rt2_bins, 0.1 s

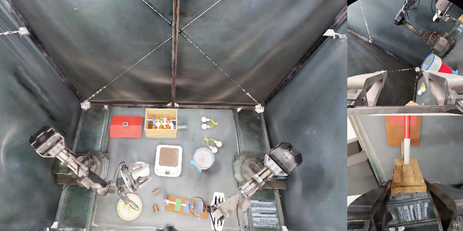R -215 -215 156, 0 -5 -100, 99 -17 1, 44. L -58 104 288, 30 -95 7, -46 -21 -86, 68. Camera -226 7 1233, 43 -1 -90, 2 -100 2

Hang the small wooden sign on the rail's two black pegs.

0 128 128 128 128 128 128 143 128 128 128 128 128 128 0
